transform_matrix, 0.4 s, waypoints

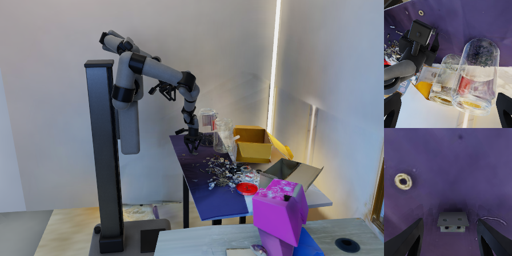R 319 80 26, 0 0 -100, 63 78 0, 50. L 219 261 269, 35 -40 -85, 33 90 -28, 89. Camera 72 -1744 826, 12 93 -34, 99 -13 0
right matrix: -0.775 0.632 -0.001 0.319 0.632 0.775 0.003 0.080 0.002 0.002 -1.000 0.026; gripper: 0.050
left matrix: -0.876 0.327 0.354 0.219 0.177 0.901 -0.396 0.261 -0.449 -0.284 -0.847 0.269; gripper: 0.089

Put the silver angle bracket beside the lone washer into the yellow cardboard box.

right matrix: -0.783 0.623 -0.004 0.321 0.623 0.783 0.000 0.081 0.003 -0.002 -1.000 0.018
left matrix: -0.876 0.326 0.355 0.219 0.176 0.902 -0.394 0.261 -0.449 -0.283 -0.848 0.269
